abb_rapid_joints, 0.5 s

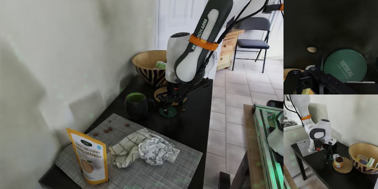R joints 7 15 -11 -149 10 165 14, 434 -50 33, 1 0 -100, 48 88 0, 89. Camera 296 565 531, 36 -75 -55, -91 -41 -4
MoveAbsJ [6.9,15.4,-11.2,-148.7,10.1,164.9,14.3], vmax, fine, tool0;
g_MoveTo 88.8;

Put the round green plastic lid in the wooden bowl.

MoveAbsJ [6.8,15.9,-11.1,-148.1,10.2,164.6,14.3], vmax, fine, tool0;
g_MoveTo 88.6;
